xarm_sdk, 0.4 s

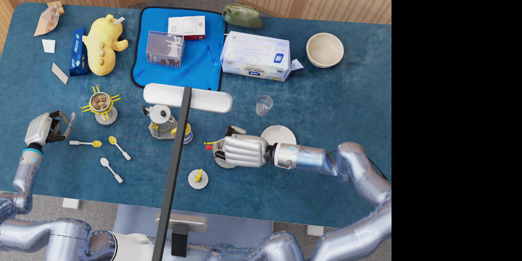R 318 -116 273, 36 7 -93, -21 98 0, 99, tips -21 70 138, -27 161 137, -27 82 75, -44 82 67, -61 88 57. L 382 400 64, 41 -88 -23, 91 41 4, 12, tips 28 97 107, 58 116 132, 54 83 87, 90 89 99, 80 91 59. Camera -82 -48 1505, 32 3 -95, 11 -99 0
right.set_servo_cartesian([318.4, -116.4, 272.7, -179.7, 21.5, -167.9])
right.set_gripper_position(793)
right.move_thumb(-21.4, 69.9, 138.3)
right.move_index(-27.2, 161.0, 136.7)
right.move_middle(-27.0, 81.7, 74.6)
right.move_ring(-44.1, 82.4, 67.5)
right.move_little(-60.5, 87.9, 56.7)
left.set_servo_cartesian([382.5, 399.6, 63.9, 169.2, 76.2, 103.6])
left.set_gripper_position(99)
left.move_thumb(28.2, 97.1, 107.3)
left.move_index(58.3, 116.2, 131.6)
left.move_middle(54.2, 82.8, 86.7)
left.move_ring(90.1, 89.1, 99.4)
left.move_little(80.3, 90.8, 58.9)

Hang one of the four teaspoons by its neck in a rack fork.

right.set_servo_cartesian([318.4, -116.4, 272.8, -179.7, 21.5, -168.0])
right.set_gripper_position(836)
right.move_thumb(-21.4, 70.1, 138.3)
right.move_index(-27.2, 160.8, 136.7)
left.set_servo_cartesian([394.7, 401.0, 65.2, 173.2, 81.3, 109.5])
left.set_gripper_position(0)
left.move_thumb(28.3, 97.0, 107.5)
